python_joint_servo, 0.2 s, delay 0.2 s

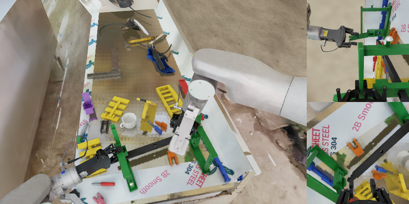R joints 129 19 -129 -79 36 -16 67, 478 -76 150, 11 10 -99, 50 85 14, 34. L joints -77 71 104 -97 26 -34 33, 449 135 123, 39 -92 5, 1 -5 -100, 8. Camera 121 71 694, 68 -10 -73, -15 -99 0
right.servo_j([2.258, 0.330, -2.253, -1.375, 0.623, -0.271, 1.172])
right.gripper.move(0.034)
left.servo_j([-1.347, 1.235, 1.820, -1.697, 0.458, -0.591, 0.581])
left.gripper.move(0.008)

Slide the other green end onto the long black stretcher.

right.servo_j([2.390, 0.514, -2.284, -1.614, 0.246, -0.556, 1.037])
left.gripper.move(0.000)
